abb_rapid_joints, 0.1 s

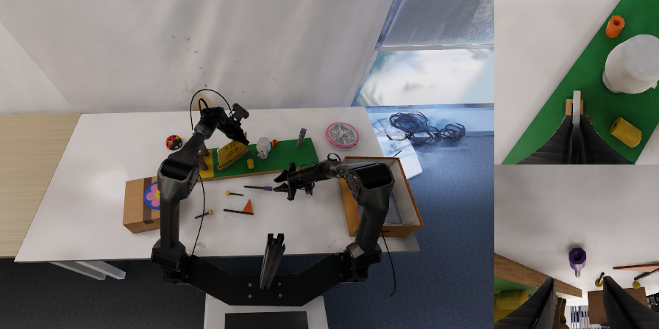R joints 15 111 -50 79 46 47, 305 -68 47, 9 73 -68, -99 13 1, 37. L joints -20 121 -107 -20 56 39, 478 80 150, 31 -38 -87, -76 -65 1, 5. Camera -196 46 966, 55 1 -84, 0 -100 -1
T_ROB_R: MoveAbsJ [14.8,111.4,-49.6,78.9,45.7,47.0], vmax, fine, tool0;
T_ROB_R: g_MoveTo 36.9;
T_ROB_L: MoveAbsJ [-19.7,121.0,-106.9,-19.7,56.1,38.8], vmax, fine, tool0;
T_ROB_L: g_MoveTo 4.5;

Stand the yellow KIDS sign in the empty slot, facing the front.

T_ROB_R: g_MoveTo 37.0;
T_ROB_L: MoveAbsJ [-19.7,122.2,-106.4,-19.8,55.3,39.1], vmax, fine, tool0;
T_ROB_L: g_MoveTo 0.0;
